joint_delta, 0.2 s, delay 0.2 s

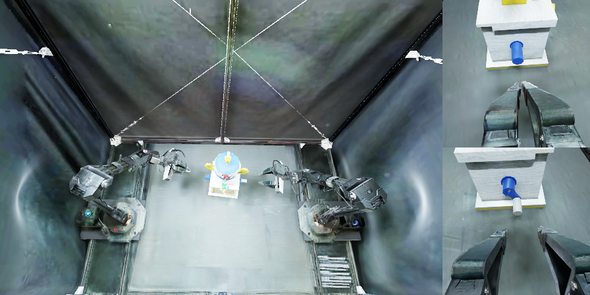R joints -60 -6 63 -76 -46 38, 187 -187 95, 11 86 -50, 99 -13 0, 35. L joints 65 0 47 -81 56 129, 215 170 121, -11 -86 -49, -99 13 0, 0. Camera -230 48 1236, 46 -3 -89, 0 -100 3

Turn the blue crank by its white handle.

R496492503486499507501 L507494501511504493500
